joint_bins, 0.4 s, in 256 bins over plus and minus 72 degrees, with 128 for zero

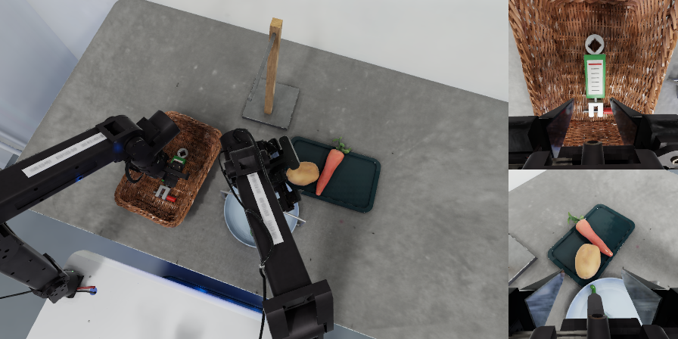R joints 35 122 106 -70 42 86, 412 -149 115, 41 -52 -75, -79 -62 1, 87. L joints -23 108 84 -64 -2 -19, 325 166 70, 1 1 -100, -7 -100 -1, 56. Camera 190 -126 805, 29 9 -95, 31 -95 0

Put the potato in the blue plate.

127 142 144 120 128 136 255 128 128 128 128 128 128 162
